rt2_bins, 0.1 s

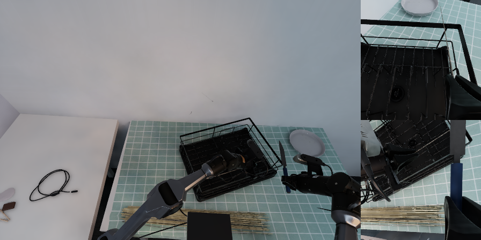R 239 -339 230, 40 19 -90, -10 -96 -25, 15. L 350 -256 146, 28 -70 -66, -92 -39 1, 3. Camera -50 53 925, 63 4 -77, 6 -100 0

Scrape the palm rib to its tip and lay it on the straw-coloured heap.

0 133 138 127 128 130 138 255 131 133 134 124 127 117 255
